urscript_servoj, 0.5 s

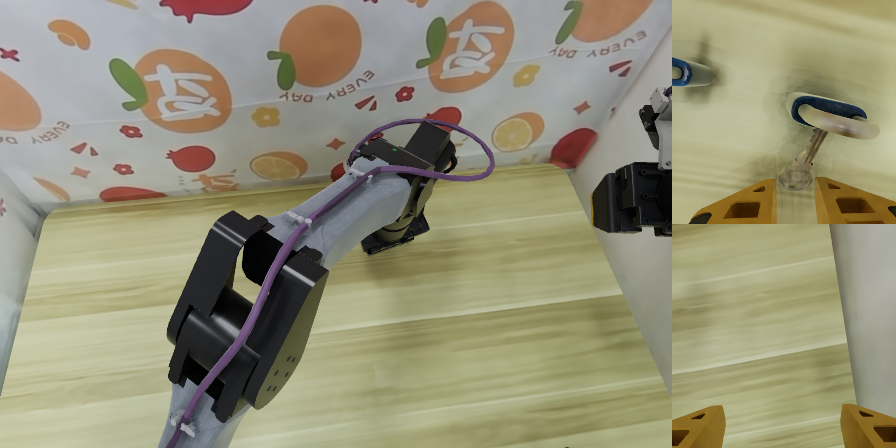R joints -21 75 84 -75 -5 -12, 265 -319 248, 41 -6 -91, -15 -99 0, 54. L joints -41 131 107 -53 -11 -54, 390 -75 39, 29 -1 -96, 23 -97 8, 15. Camera 1 39 695, 54 -6 -84, -11 -99 0
servoj([-0.3707, 1.3099, 1.4674, -1.3144, -0.0873, -0.2037]) # right
rq_move(107) # right
servoj([-0.7214, 2.2830, 1.8687, -0.9278, -0.1838, -0.9485]) # left
rq_move(214) # left

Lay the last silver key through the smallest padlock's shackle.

rq_move(105) # right
servoj([-0.7074, 2.3199, 1.9436, -0.9353, -0.1834, -0.9500]) # left
rq_move(225) # left
